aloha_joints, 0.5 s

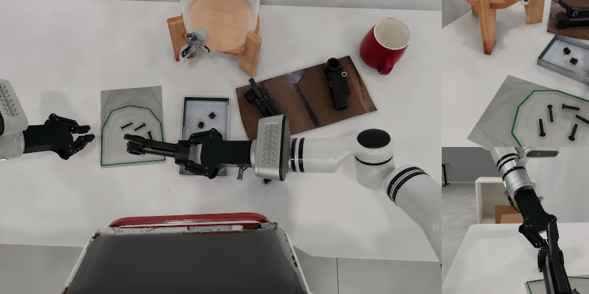R joints 26 111 -126 -42 135 55 -124, 309 50 96, 14 92 -37, 99 -14 1, 30. L joints -15 -85 114 56 -110 -54 93, 359 250 65, 33 -58 -74, -87 -49 -1, 14. Camera 105 -15 796, 29 0 -96, -1 -100 0
[-0.267, -1.478, 1.990, 0.983, -1.918, -0.941, 1.617, 0.23, 0.461, 1.935, -2.207, -0.742, 2.350, 0.966, -2.171, 0.48]

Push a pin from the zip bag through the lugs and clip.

[-0.269, -1.479, 1.989, 0.978, -1.920, -0.942, 1.617, 0.22, 0.251, 1.931, -2.329, -1.119, 2.272, 0.458, -1.923, 0.00]
